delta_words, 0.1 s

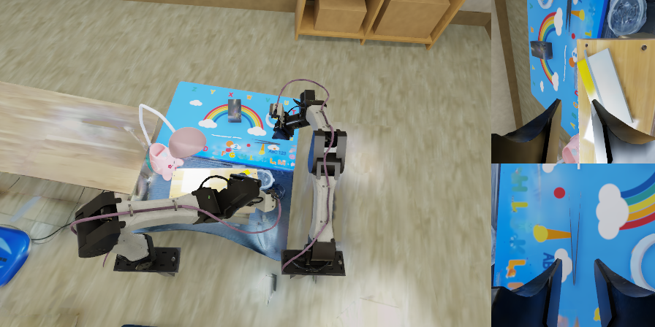R 141 978 660, -79 61 12, 13 -3 99, 33. L 9 835 379, 44 59 68, 0 76 -65, 30. Camera 1086, 2 89 46, 100 -2 0

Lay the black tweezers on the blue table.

R left 3 up 10 away 1 tipaway 1 ccw 1 tipleft 1 open 1 L right 0 tipaway 0 open 1
